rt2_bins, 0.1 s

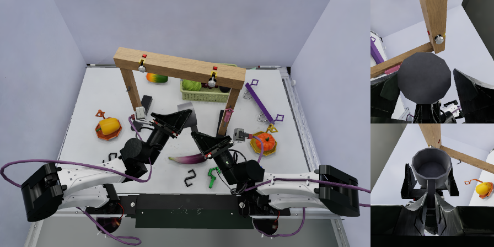R 166 -23 302, 77 52 37, 41 5 -91, 14. L 223 11 335, 79 -50 35, -41 -3 91, 90. Camera -172 21 944, 51 -1 -86, 0 -100 1

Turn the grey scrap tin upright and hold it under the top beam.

0 128 128 128 128 128 128 255 127 129 127 129 128 129 6
